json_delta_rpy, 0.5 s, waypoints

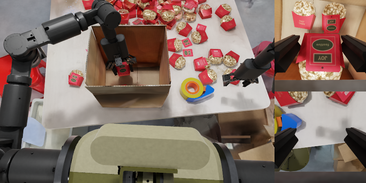R 397 -412 126, 0 0 -100, 1 -100 0, 76. L 432 112 153, -20 -16 -97, -22 97 -12, 65. Camera 22 10 978, 35 4 -94, 5 -100 -2

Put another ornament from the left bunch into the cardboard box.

{"right": {"position": {"x": -0.1, "y": 0.0, "z": 0.0}}, "left": {"position": {"x": 1.8, "y": 15.0, "z": -107.1}, "rotation": {"roll": 7.0, "pitch": -2.2, "yaw": -10.0}, "grip": 0.70}}
